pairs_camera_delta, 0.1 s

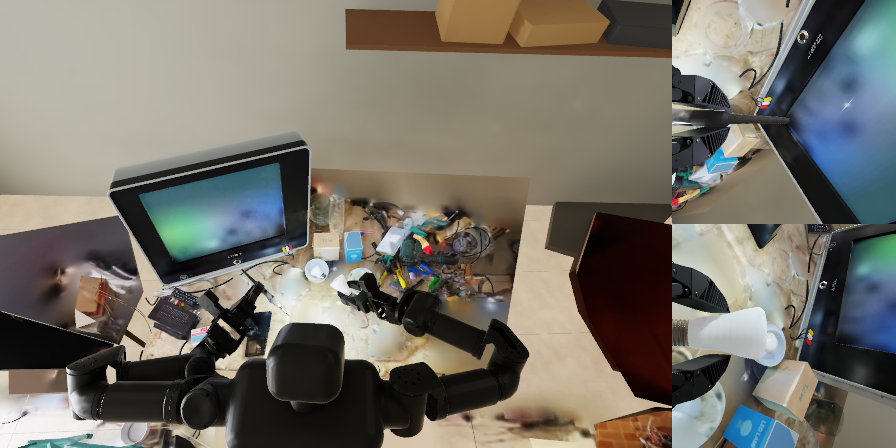R 32 240 1310, -65 -13 75, 67 -58 47, 45. L -265 213 1211, 24 -47 85, 68 -54 -49, 18. Camera 1346, 2 -57 -82

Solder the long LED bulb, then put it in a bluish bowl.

R: position x=+20 y=-19 z=+8 rotation rx=-7.3 ry=+8.0 rz=-5.2 grip=-45 | L: position x=-39 y=+11 z=+16 rotation rx=-9.2 ry=-1.7 rz=-10.4 grip=-18
